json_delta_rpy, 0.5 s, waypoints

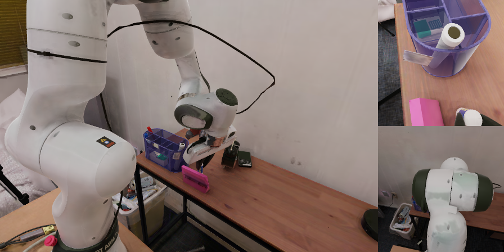R 444 19 62, 10 36 -93, 96 -27 0, 20. Camera -136 -374 616, 69 54 -48, 62 -79 0

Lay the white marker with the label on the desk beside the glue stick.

{"arm": {"position": {"x": -1.0, "y": -4.4, "z": 22.1}, "rotation": {"roll": -0.1, "pitch": 0.0, "yaw": 0.0}, "grip": 0.38}}
